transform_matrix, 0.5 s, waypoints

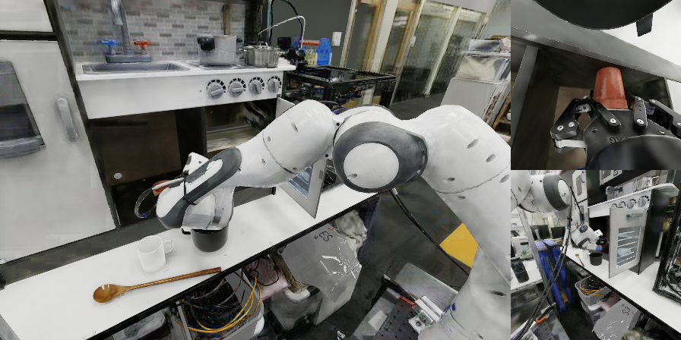R 803 300 57, 81 18 -56, -23 97 -1, 71. Camera 100 539 540, 65 -59 -49, -66 -75 4
matrix: -0.539 -0.226 0.811 0.803 -0.133 0.974 0.183 0.300 -0.831 -0.009 -0.556 0.057; gripper: 0.071

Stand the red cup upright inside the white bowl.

matrix: -0.552 -0.230 0.801 0.798 -0.136 0.973 0.186 0.299 -0.823 -0.006 -0.568 0.057; gripper: 0.031
